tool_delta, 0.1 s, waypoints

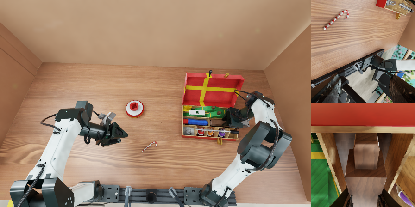R 369 814 291, -35 94 2, -7 -1 -100, 26. L -148 660 168, 78 62 -7, 62 -76 21, 46. Camera 862, 0 89 45, 100 1 0

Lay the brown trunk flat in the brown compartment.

R501499508501500500474 L501500500500501500501
